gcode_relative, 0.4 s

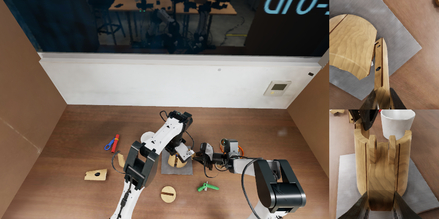R 342 -83 89, 25 90 -36, 96 -27 0, 21. L 346 36 112, -11 8 -99, -70 70 14, 11. Camera -45 70 889, 66 1 -75, 3 -100 1

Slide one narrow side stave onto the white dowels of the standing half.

T1 G91 G1 X0.0 Y0.0 Z0.0 A0.0 B0.0 C0.0 S15.9
T2 G91 G1 X2.3 Y-0.4 Z0.9 A0.0 B-0.1 C0.0 S0.0
